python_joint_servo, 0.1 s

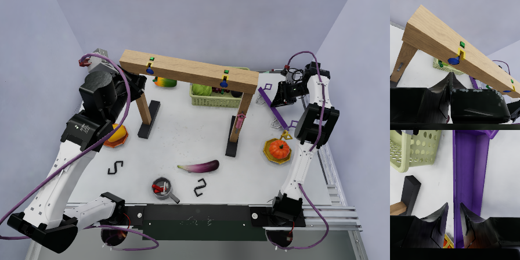R joints -17 143 131 -70 -40 -27, 490 -359 67, 31 58 -76, 30 -81 -50, 22. L joints -25 62 79 -26 -12 -42, 323 176 412, 97 -20 -14, -7 -77 63, 0. Camera -172 21 944, 51 -1 -86, 0 -100 1
right.servo_j([-0.304, 2.493, 2.292, -1.220, -0.700, -0.467])
right.gripper.move(0.022)
left.servo_j([-0.430, 1.074, 1.381, -0.455, -0.214, -0.727])
left.gripper.move(0.000)

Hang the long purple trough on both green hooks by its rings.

right.servo_j([-0.301, 2.488, 2.254, -1.183, -0.711, -0.461])
right.gripper.move(0.021)
